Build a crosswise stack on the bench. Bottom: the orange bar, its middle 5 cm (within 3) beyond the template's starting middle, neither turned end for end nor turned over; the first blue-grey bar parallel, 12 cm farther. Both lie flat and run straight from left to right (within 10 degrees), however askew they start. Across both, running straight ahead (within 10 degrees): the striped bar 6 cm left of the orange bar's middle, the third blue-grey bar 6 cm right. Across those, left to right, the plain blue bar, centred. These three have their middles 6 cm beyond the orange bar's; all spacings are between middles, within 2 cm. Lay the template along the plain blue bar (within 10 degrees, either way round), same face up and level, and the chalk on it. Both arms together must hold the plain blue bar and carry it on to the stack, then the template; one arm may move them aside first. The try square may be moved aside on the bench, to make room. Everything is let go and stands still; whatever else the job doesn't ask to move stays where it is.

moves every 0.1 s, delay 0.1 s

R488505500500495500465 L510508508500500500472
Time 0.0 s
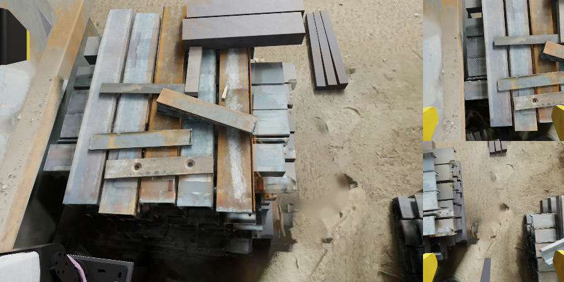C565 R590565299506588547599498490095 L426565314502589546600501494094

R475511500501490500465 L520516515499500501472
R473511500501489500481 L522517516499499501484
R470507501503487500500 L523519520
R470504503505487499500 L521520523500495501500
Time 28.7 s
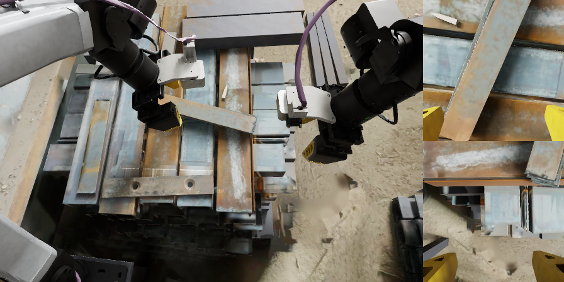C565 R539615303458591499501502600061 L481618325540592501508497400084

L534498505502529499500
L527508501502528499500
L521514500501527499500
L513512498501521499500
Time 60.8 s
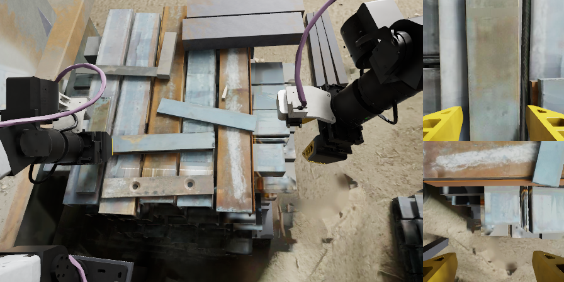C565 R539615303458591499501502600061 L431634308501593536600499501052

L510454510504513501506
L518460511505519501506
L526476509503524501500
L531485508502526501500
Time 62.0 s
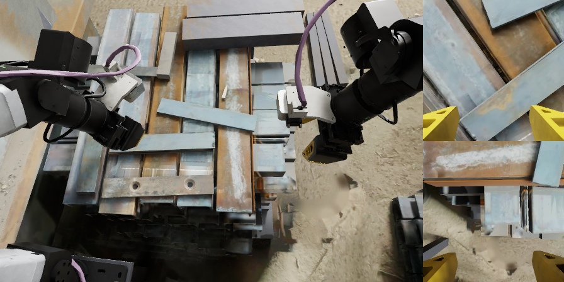C565 R539615303458591499501502600061 L455624316525593526578497437058

L536487516505528499500
L537488514505528498500
L537489513505528498500
L536489512504528498500
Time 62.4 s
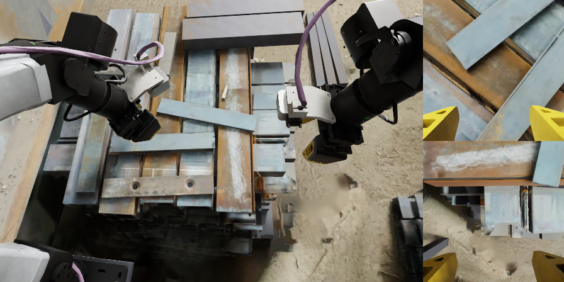C565 R539615303458591499501502600061 L463624320531593520561497421058

L537488512504528498500
L537488512504528498500
L537489510503528498500
L536490509503528498500
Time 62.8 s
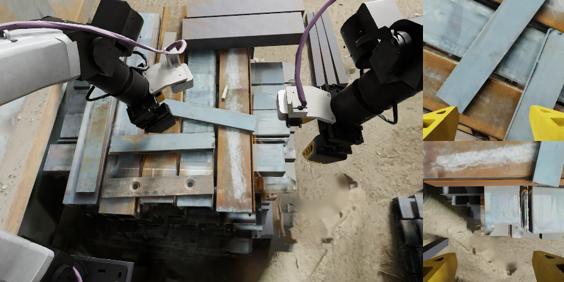C565 R539615303458591499501502600061 L474623325536593512537498407058

L537490507502528498500
L538490505502529498500
L538494503501530498500
L537498502501530498500
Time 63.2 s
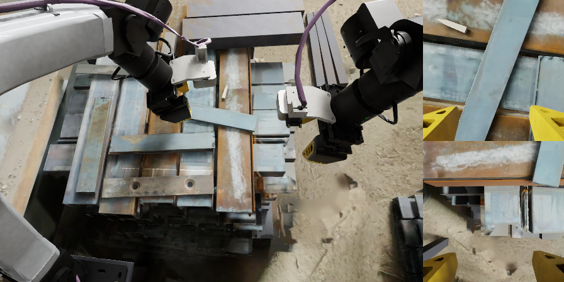C565 R539615303458591499501502600061 L485623329539592503511499401058

L530508498500530498500
L522514496500528498500
L514510494500521498500
L508508495501513498500
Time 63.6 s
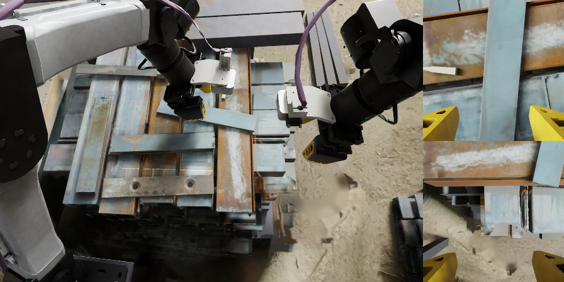C565 R539615303458591499501502600061 L493628330538592492483498401058

L506504498501508497500
L506505500501504497500
L506506500501503498500
L504507499
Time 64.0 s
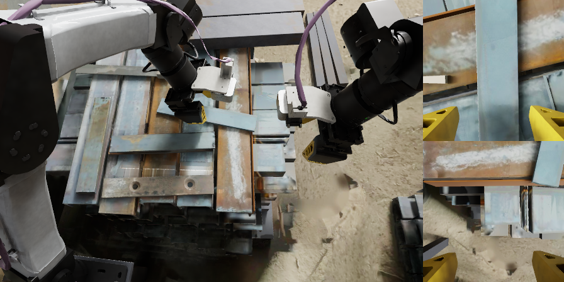C565 R539615303458591499501502600061 L493631330538592489476499403058

L503506500500501498500
L502507501
L502507501500500499500
L502508500
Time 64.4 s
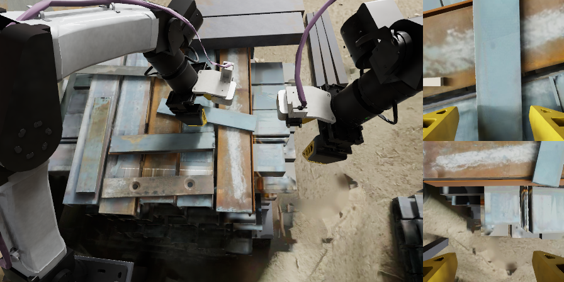C565 R539615303458591499501502600061 L494634330538592489475499403058

L502505500
L502502500
L502500501
L502499500
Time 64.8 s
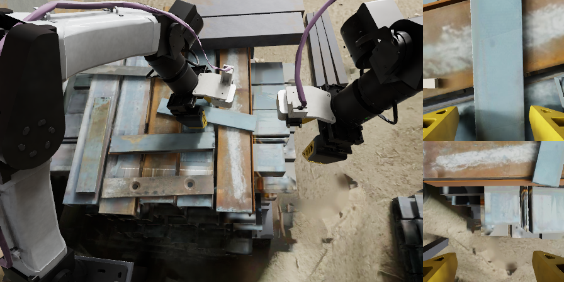C565 R539615303458591499501502600061 L494636330538592489475499403058

L502499500
L502499500
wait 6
L502499500
hold
L501499500500499499460
L501499500500499499460
L501499501501499499460
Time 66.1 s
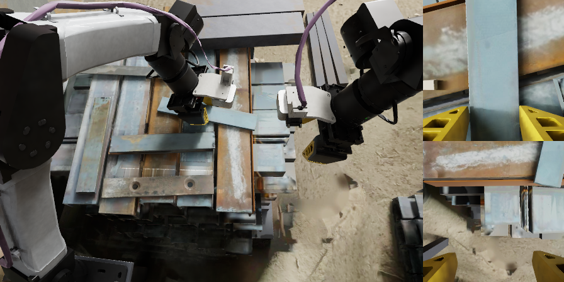C565 R539615303458591499501502600061 L494636330539591488475499403040

L501499501501499499462
L501499501501499499462
L500499500500499500462
L500483500
L500467501
L497450495501497499490
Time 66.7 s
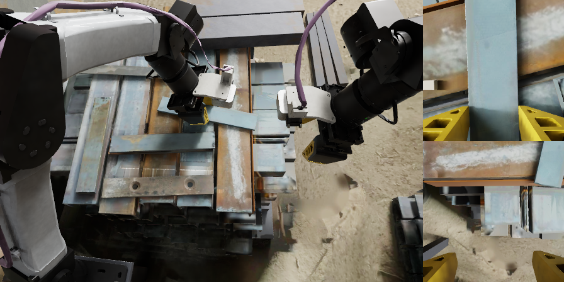C565 R539615303458591499501502600061 L494635330539591488475498403039

L494436491502495499490
L486443477503493499490
L481452468503492498490
L478468463503492499490
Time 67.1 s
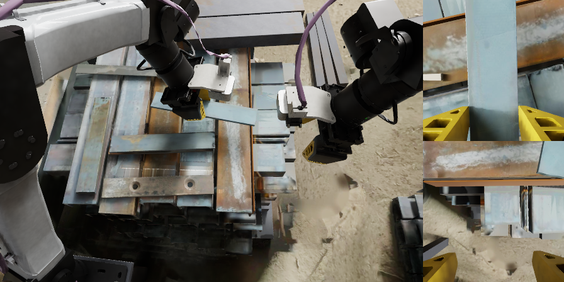C565 R539615303458591499501502600061 L492625326539591488477497403039

L477480464502491499490
L479485469503491499490
L480484473505491498490
L480483474507491498490
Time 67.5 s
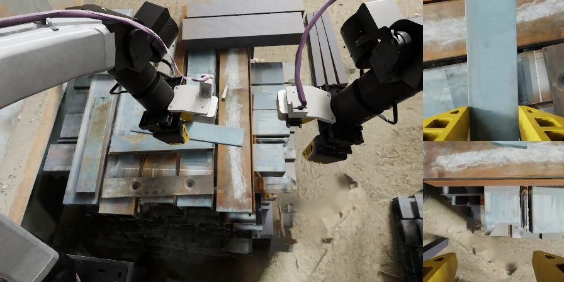C565 R539615303458591499501502600061 L484622311538591487483493402039

L479484474507490499490
L479486475506490500490
L478489475506489501490
L476492474506489501490
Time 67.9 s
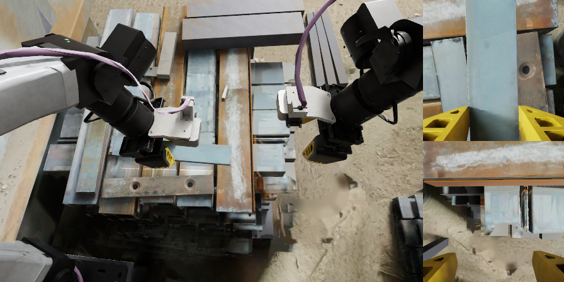C565 R539615303458591499501502600061 L477621299540591491490495401039

L477494475506489501490
L480505481505489502490
L484515488505489502490
L488517495504491502490
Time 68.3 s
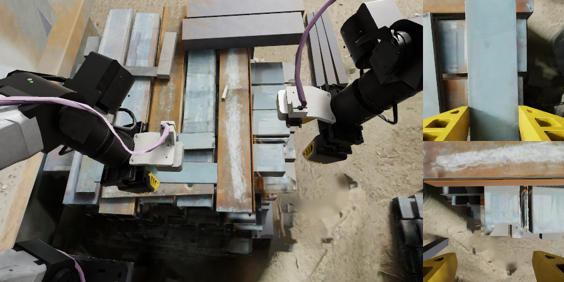C565 R539615303458591499501502600061 L471622289539592495498495400039

L494515504506494500490
L501510512509496498490
L503505514509497497490
L504505511507499497490
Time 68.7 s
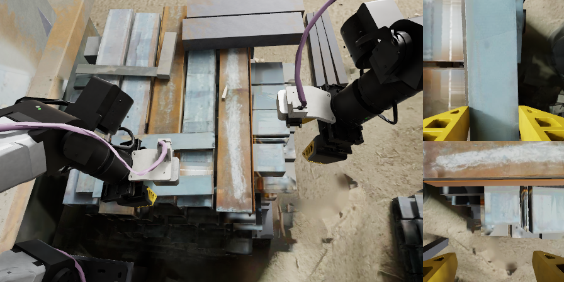C565 R539615303458591499501502600061 L468630286538593496502495400039

L504505509506500497490
L504507507505501497490
L504506505504501497490
L504504505504501498490
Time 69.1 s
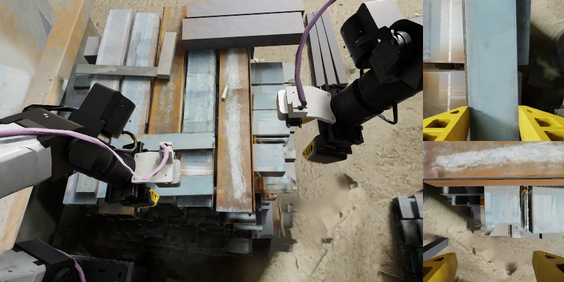C565 R539615303458591499501502600061 L469633286538592497502496400039

L503502505504501498490
L500504503503500500490
L498506501
L497505500
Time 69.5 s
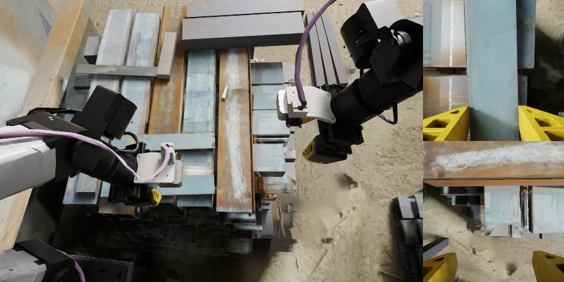C565 R539615303458591499501502600061 L470634287540592498501498400039

L496504500
L496504499
L496504499
L496504499
L496504499
L496504499
L496504499
L498495499500500501515
L500487500500500500515
L500472502500500500514
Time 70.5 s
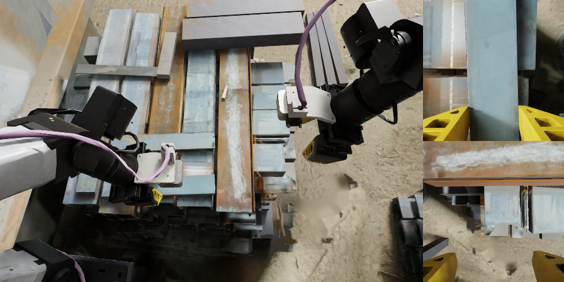C565 R539615303458591499501502600061 L470634287540591498501497400045

L501456506
L502455521503500499532
L499464530503500499532
L497479529500500500517
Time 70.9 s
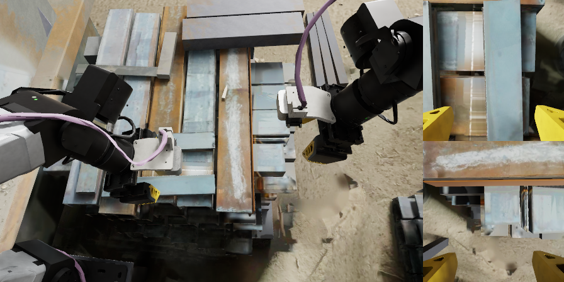C565 R539615303458591499501502600061 L471624292541591500502499400075

L497489531
L498491534
L499490536502501499500
L500500532503501499500
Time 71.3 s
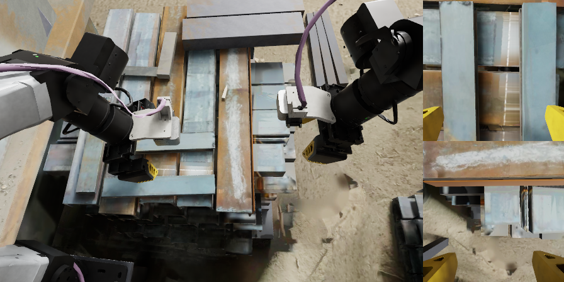C565 R539615303458591499501502600061 L469622303540592499503497400084

L501508523503501499500
L502512519502501499500
L502511516503501498500
L502509513504501498500
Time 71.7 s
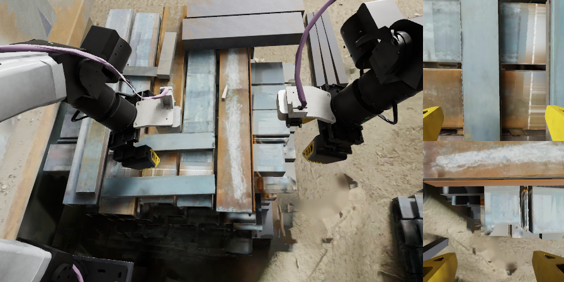C565 R539615303458591499501502600061 L469628309539592497503496400084

L502507510505501498500
L502506506504501498500
L501507503
L501507503
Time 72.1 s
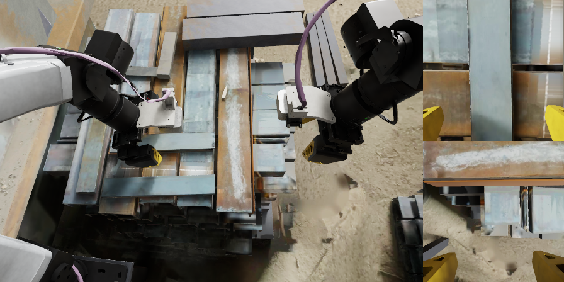C565 R539615303458591499501502600061 L469630311540592499502498400084

L501507502
L501507502
L501506502
L501503503
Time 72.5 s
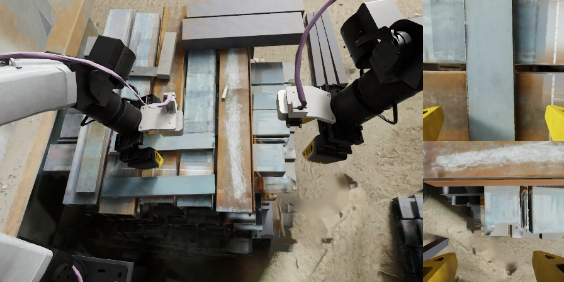C565 R539615303458591499501502600061 L469633311540592500502499400084

L501500502
L501499502
L501498501
hold
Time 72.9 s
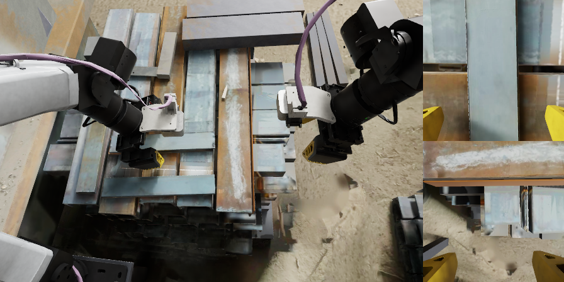C565 R539615303458591499501502600061 L469634311540592500502500400084

hold
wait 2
L500499500500500499460
L500499500500500500460
L499499500500500500460
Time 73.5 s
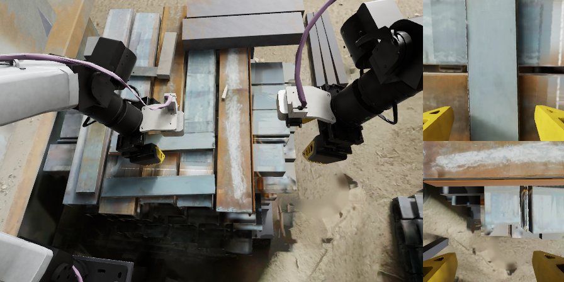C565 R539615303458591499501502600061 L469634311541591500502500400045

L499499500500500500460
L499499500500500500462
L499499500500500500463
L499499500500500500463
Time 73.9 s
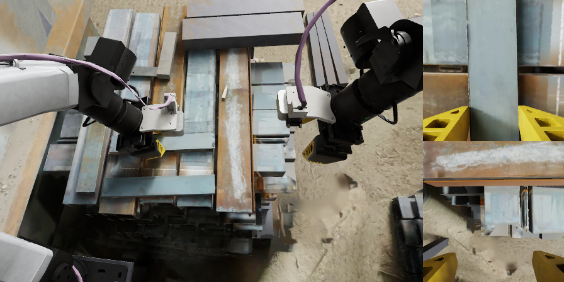C565 R539615303458591499501502600061 L469634311541591500502500400039

L500484500
L500469500
L499457513
L500448529
L500457542504499499490
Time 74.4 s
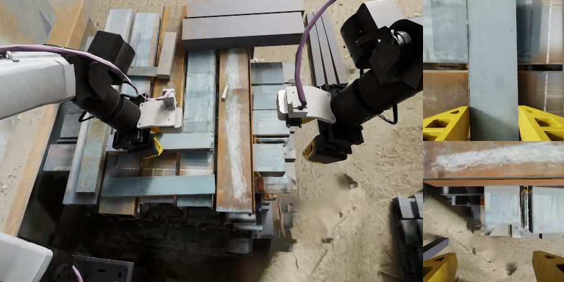C565 R539615303458591499501502600061 L469629312540592498502497400039

L499476544
L498495533
L498500532497501501490
L499495537
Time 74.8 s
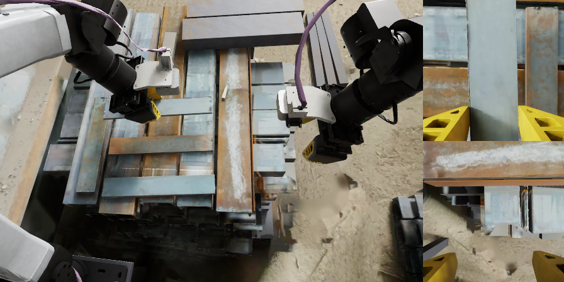C565 R539615303458591499501502600061 L468623327540591500503499400039

L501490538
L500500535
L500510527
L501510517
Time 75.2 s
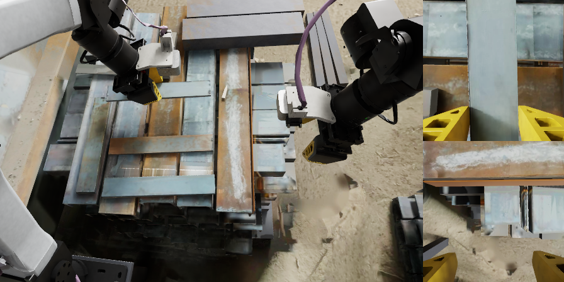C565 R539615303458591499501502600061 L467624338540592500503499400039

L502512511
L503509509503501498490
L503505510504500498490
L503510507503500498490
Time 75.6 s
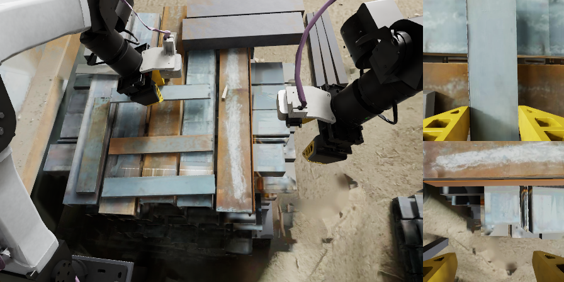C565 R539615303458591499501502600061 L467630340540592499502498400039

L502512504
L503512504
L503507504
L502504505501500499490
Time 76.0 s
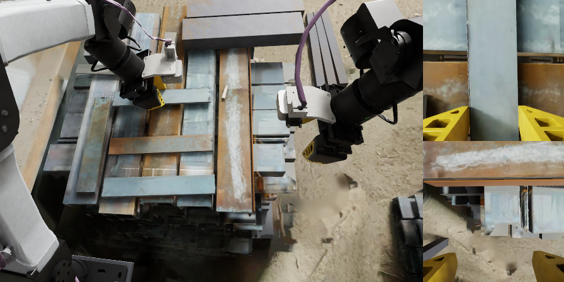C565 R539615303458591499501502600061 L467634340540592499502498400039

L502503504
L501505502500500500490
L500506502
L499508500500500501490
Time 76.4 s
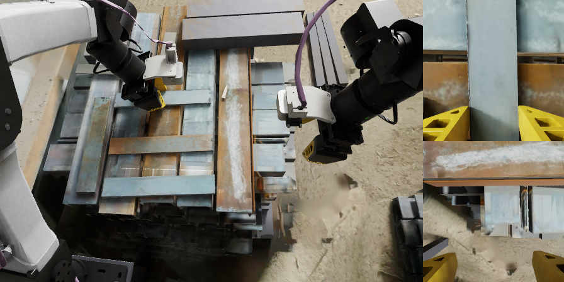C565 R539615303458591499501502600061 L467635340540592499502498400039

L499508500
L499507499
L498507499
L498507499
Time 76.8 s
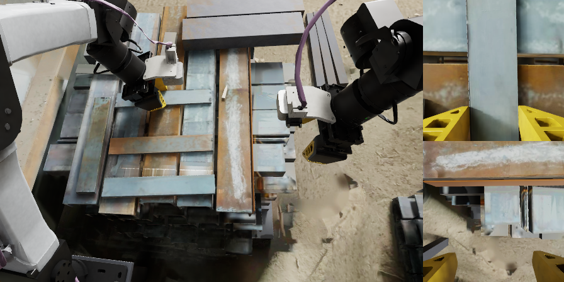C565 R539615303458591499501502600061 L467636341541591500502499400039

L498507499
L498507499
L498507499
L498507499
L498506499
L499497499499500501515
L500487500500500500515
L500473500500497500514
L500459501500495500500
L498451501501487500532
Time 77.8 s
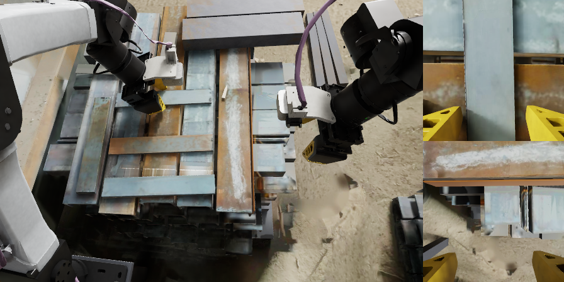C565 R539615303458591499501502600061 L467635340541591498502497400052

L496446501503480500532
L489451494503475500517
L482461488502472500500
L476475486501471501500
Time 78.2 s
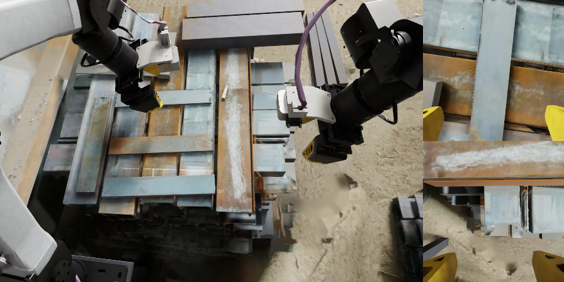C565 R539615303458591499501502600061 L466624339541591505518497402084

L474482489502470501500
L474484492504470501500
L475484494505470501500
L475482496506470501500
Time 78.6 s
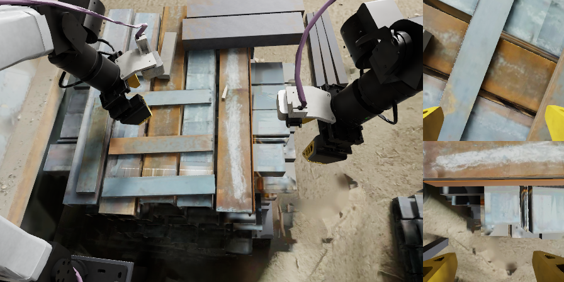C565 R539615303458591499501502600061 L457623330536592513547494412084

L474482496506470501500
L474484495506470501500
L473484494506469501500
L473485494506469501500
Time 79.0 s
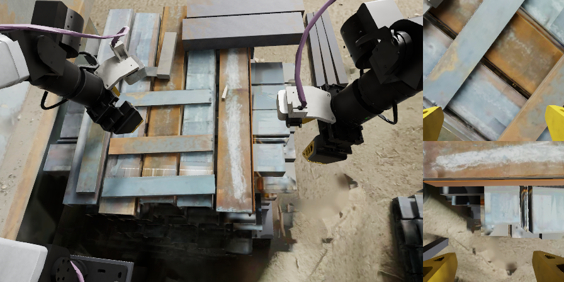C565 R539615303458591499501502600061 L451623325531593521566495425084

L472485495506469502500
L472485495506470502500
L472486494506470502500
L471487493506469502500
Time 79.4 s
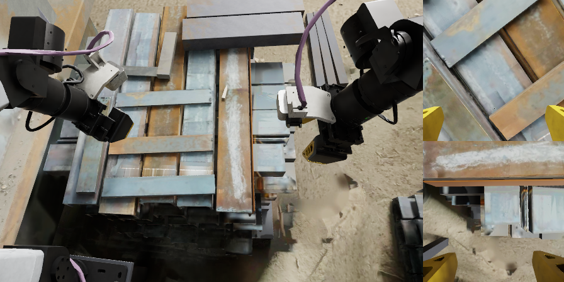C565 R539615303458591499501502600061 L443622320522593529584497446084

L470487492506468503500
L471492493506468503500
L472497494506467503500
L476505497506467503500
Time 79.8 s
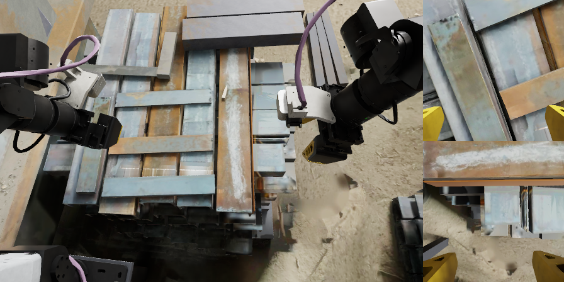C565 R539615303458591499501502600061 L436623314511593534596499471084

L480509502506467504500
L486503507508475503500
L490500512509483503500
L493500514509491502500
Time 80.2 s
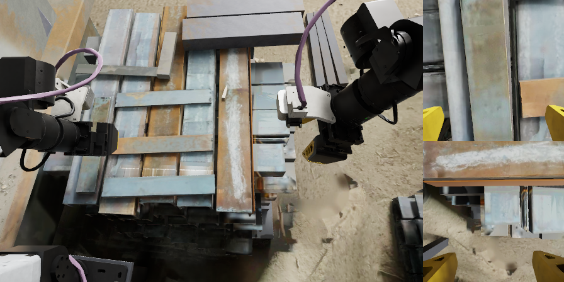C565 R539615303458591499501502600061 L432629310501594534600500497084

L495501513508494502500
L496501511506496502500
L497499511506497501500
L497498511506498501500
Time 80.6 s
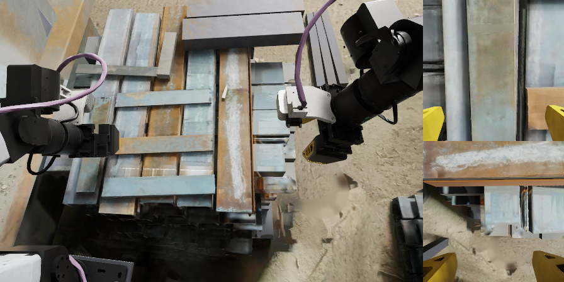C565 R539615303458591499501502600061 L431632310499593535600501501084

L497499510506499501500
L498501509505500500500
L499500509505500500500
L499497510505500501500
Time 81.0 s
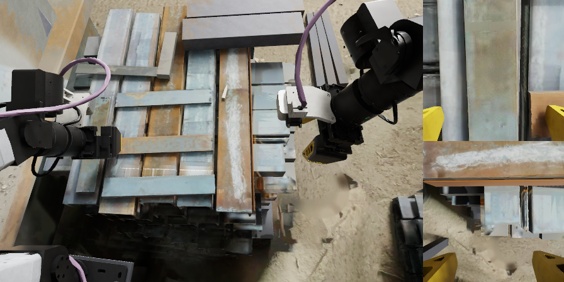C565 R539615303458591499501502600061 L431635311499593536600500501084

L498495509505500501500
L498495507504500501500
L498495506503500501500
L498495505503500501500
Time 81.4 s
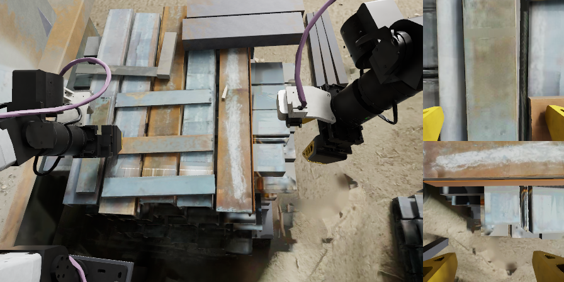C565 R539615303458591499501502600061 L431635312500593538600500501084

L498495505503500501500
L498495505503500501500
L498495505503500501500
L498495505503500501500
L498495505503499501500
L498496504503499501500
L498496504
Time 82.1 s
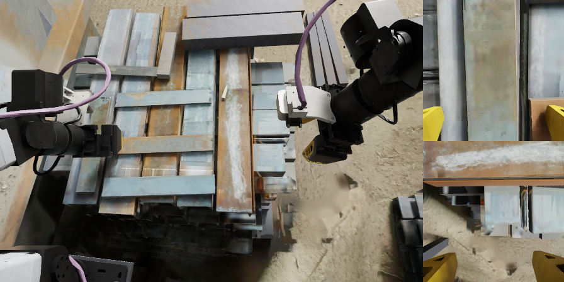C565 R539615303458591499501502600061 L431635312500592538600500500084

L499496503
L499495503
L499496503
L499496503
L499496503
L499496502
L499496502
L499496502
L499496502
L499496503
L499496503
L499496502
L499496502
L500482502
L500469501
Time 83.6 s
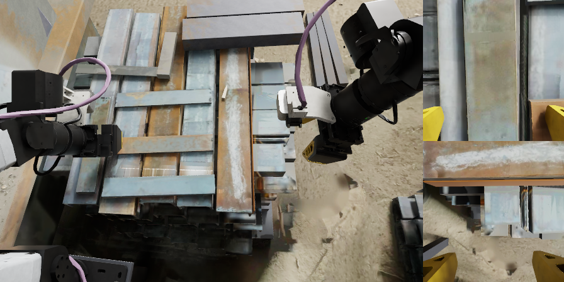C565 R539615303458591499501502600061 L431635312500592539600500500084

L498470502
L497476505
L497494501
L498503500500499501500
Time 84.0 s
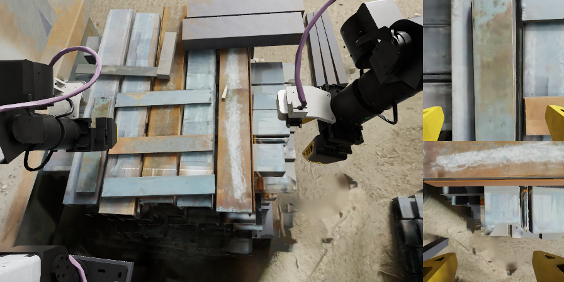C565 R539615303458591499501502600061 L431629313500591541600500501084

L499504501
L499507501
L500508501
L500508502
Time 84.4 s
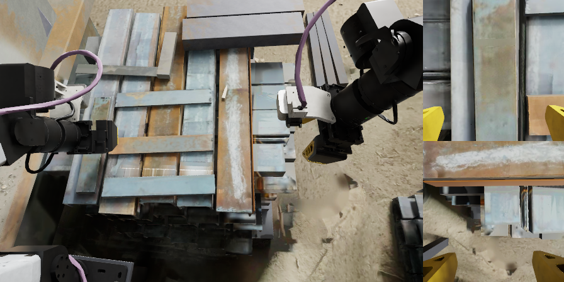C565 R539615303458591499501502600061 L430631312499591540600500501084

L500507503500499500500
L499507503
L499504504
L499501503
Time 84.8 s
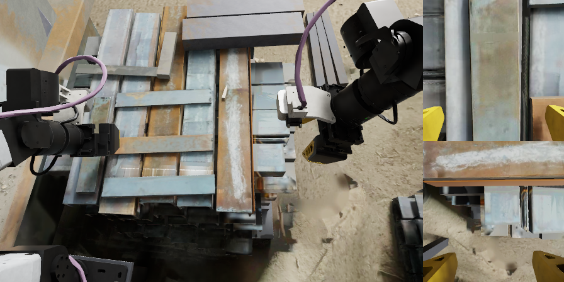C565 R539615303458591499501502600061 L430634312499592539600500501084

L499499503
L499499502
L499499502
hold
